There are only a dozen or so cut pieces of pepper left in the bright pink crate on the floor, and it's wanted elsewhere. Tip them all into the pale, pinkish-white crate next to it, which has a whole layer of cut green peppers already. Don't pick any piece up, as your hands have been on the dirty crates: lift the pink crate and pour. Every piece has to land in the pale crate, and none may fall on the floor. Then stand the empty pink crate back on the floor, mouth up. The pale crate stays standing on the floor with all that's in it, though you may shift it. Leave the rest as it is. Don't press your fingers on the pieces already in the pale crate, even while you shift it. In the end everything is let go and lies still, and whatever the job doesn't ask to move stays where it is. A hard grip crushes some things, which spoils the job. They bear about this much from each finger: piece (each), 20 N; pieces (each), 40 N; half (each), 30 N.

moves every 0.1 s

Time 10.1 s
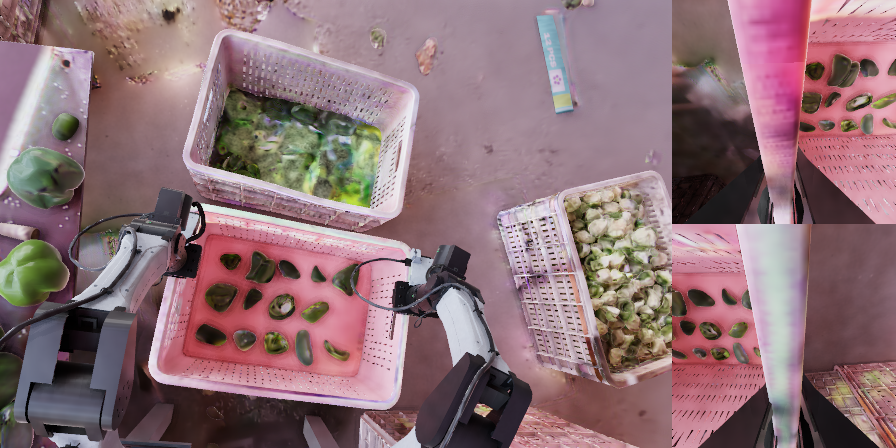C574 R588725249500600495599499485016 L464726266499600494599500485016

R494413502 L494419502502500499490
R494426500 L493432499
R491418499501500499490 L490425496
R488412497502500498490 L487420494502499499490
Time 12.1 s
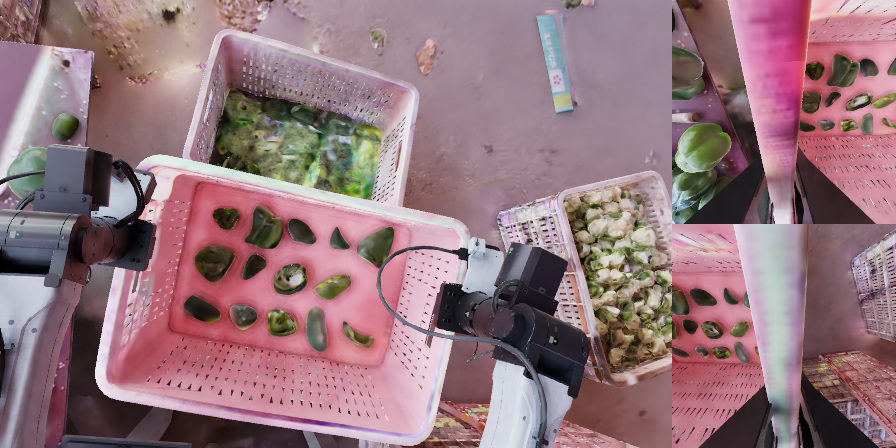C574 R582655250509598519598494483016 L459664271510598518598494482016

R498415509528502490490 L502431527528501493490
R497428506524502491490 L500440521525501494490
R499417511528503490490 L504431530529501493490
R499426509526502491490 L502437526526501494490
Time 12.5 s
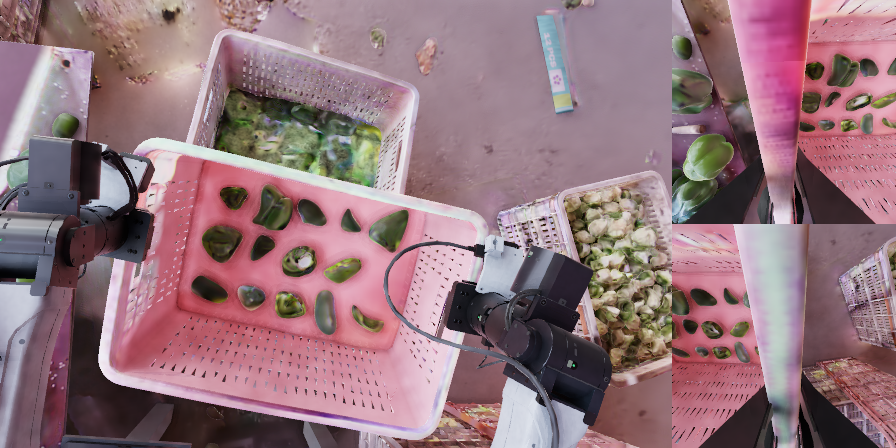C574 R582646252513595528598492481016 L460657275514595527598492480016

R501413514531503489490 L506426536531501492490
R500423511528503490490 L504434531528501493490
R502413516532503489490 L508426541532501491490
R502424513529503490490 L507436536529501492490
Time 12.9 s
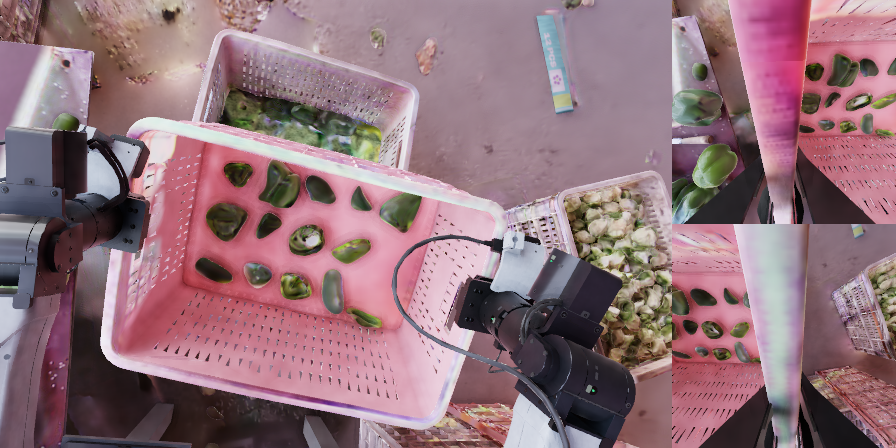C574 R583637255515591538598492480016 L461648280516592537597491479016

R505413518533504489490 L511426545534502491490
R504423515530504490490 L508434540530501492490
R503429512528503490490 L506439536528501493490
R506423520532503490490 L509431543532500492490
